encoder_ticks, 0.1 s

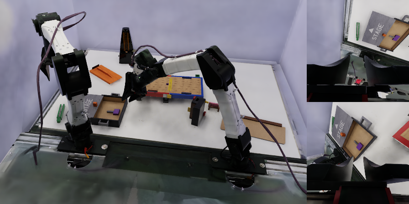R joints 58 117 87 -16 -14 37, 226 172 95, 15 70 -69, 51 -66 -56, 34. L joints 38 71 82 -83 0 23, 154 441 232, 24 20 -95, 27 -95 -13, 49. Camera -714 -79 863, 77 11 -63, 14 -99 0
2708,3376,3040,1866,1883,2465,34,2477,2855,2983,1099,2047,2310,49

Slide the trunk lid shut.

2745,3427,3094,1972,1880,2338,35,2522,2840,3001,1130,2080,2195,49
